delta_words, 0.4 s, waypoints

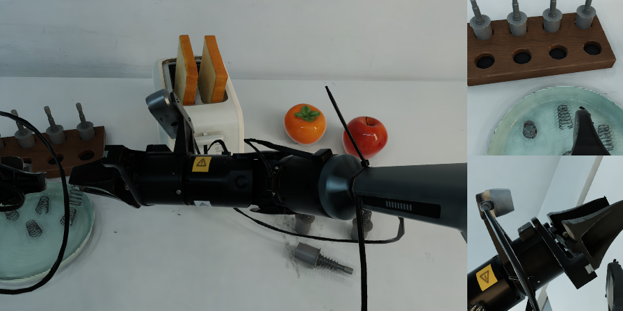R -165 332 316, -97 16 15, 21 89 40, 14. L -281 363 352, -4 60 80, 100 0 5, 35. Camera 507, 1 68 73, 100 -2 0

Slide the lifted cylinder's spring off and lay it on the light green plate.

R right 0 close 4 L right 88 up 25 near 92 tipaway 7 cw 17 tipright 1 close 1
